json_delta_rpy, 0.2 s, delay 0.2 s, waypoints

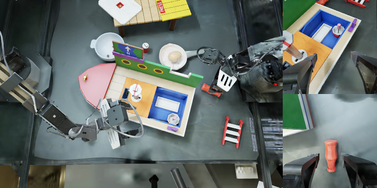R -38 -260 48, -10 28 -95, 84 -49 -23, 41. L -178 31 114, 26 -81 -53, -95 -31 0, 62. Camera -313 20 825, 30 -1 -95, 0 -100 1

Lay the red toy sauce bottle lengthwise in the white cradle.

{"right": {"position": {"x": -1.9, "y": 1.1, "z": -16.8}, "rotation": {"roll": -0.6, "pitch": -0.1, "yaw": 0.4}, "grip": 0.63}, "left": {"position": {"x": 0.4, "y": 0.3, "z": 0.5}, "rotation": {"roll": -0.2, "pitch": -0.1, "yaw": 0.2}, "grip": 1.00}}
